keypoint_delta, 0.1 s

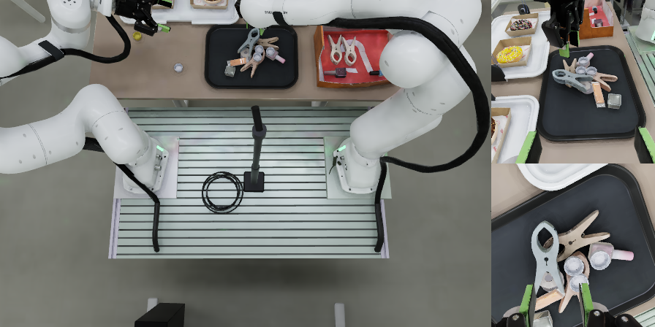R 25 978 694, 1 100 3, 88 0 -48, 46. L -239 893 668, 90 44 -2, -2 0 -100, 88. Camera 1108, -1 98 22, 100 1 0

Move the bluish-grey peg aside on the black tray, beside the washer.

R492505503497501502506501501
